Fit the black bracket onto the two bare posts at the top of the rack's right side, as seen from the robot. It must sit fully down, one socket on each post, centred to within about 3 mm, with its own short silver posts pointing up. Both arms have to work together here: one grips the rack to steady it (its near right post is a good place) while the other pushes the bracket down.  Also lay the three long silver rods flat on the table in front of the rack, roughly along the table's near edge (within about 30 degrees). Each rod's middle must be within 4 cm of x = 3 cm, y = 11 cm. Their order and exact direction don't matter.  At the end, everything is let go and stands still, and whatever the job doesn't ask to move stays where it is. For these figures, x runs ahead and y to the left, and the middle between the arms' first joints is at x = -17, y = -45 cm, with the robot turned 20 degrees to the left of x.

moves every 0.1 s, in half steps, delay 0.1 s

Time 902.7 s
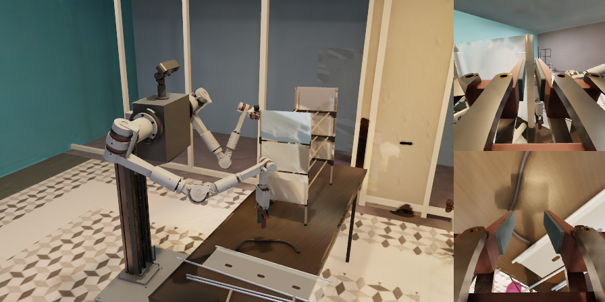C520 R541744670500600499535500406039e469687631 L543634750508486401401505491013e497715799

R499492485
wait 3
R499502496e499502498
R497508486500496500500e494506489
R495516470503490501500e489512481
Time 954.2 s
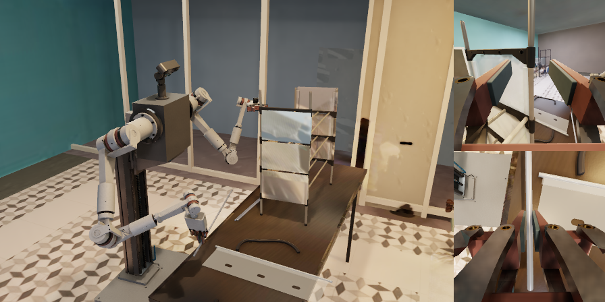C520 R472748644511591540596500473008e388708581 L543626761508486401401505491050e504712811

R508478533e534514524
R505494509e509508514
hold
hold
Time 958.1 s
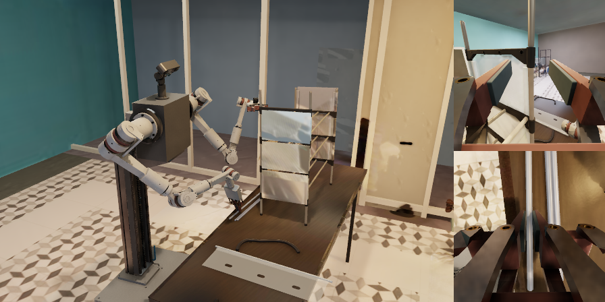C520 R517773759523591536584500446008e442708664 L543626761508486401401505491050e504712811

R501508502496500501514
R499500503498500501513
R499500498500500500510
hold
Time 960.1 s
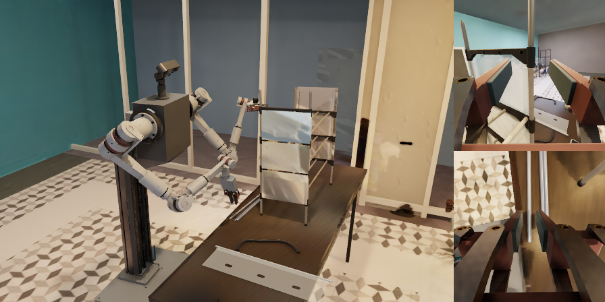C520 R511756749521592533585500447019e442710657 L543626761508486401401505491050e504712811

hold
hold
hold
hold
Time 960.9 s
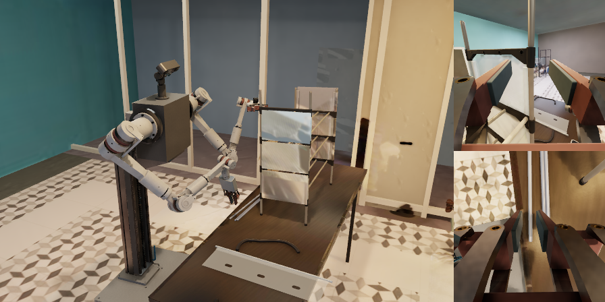C520 R510756749521592533585500447019e443710657 L543626761508486401401505491050e504712811

hold
hold
hold
hold
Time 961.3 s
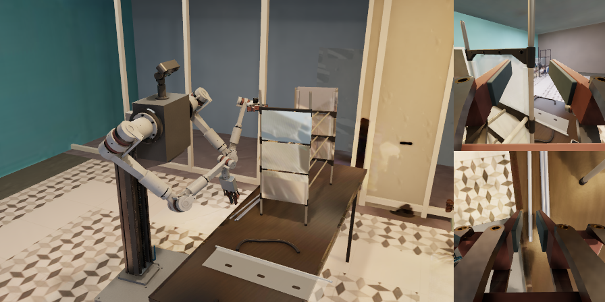C520 R510756749521592533585500447019e443710657 L543626761508486401401505491050e504712811

hold
hold
hold
hold
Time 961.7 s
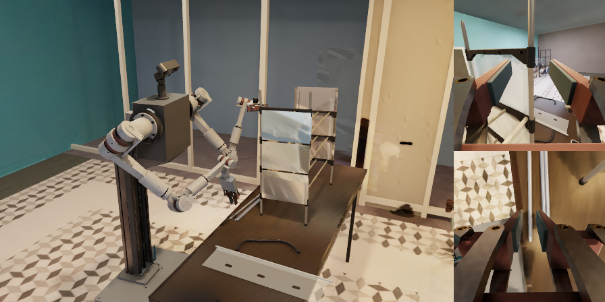C520 R510756749521592533585500447019e443710657 L543626761508486401401505491050e504712811

done
